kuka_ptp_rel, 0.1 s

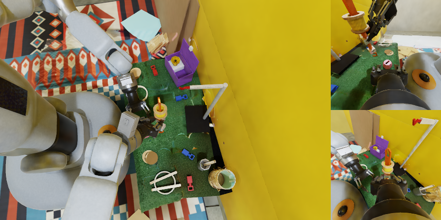R joints -7 35 -55 125 76 -41 30, 441 -31 151, 51 43 -74, 75 -64 15, 28. L joints 32 -38 42 -101 -33 9 29, 366 -12 27, 12 -81 -58, -99 -15 0, 63. Camera 422 -247 848, 7 34 -94, 98 -19 0

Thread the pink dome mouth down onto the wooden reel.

R: GRIP(14.6)
L: PTP_REL {A1 0.00, A2 -0.31, A3 0.06, A4 0.18, A5 0.11, A6 0.07, A7 -0.15}
L: GRIP(65.4)
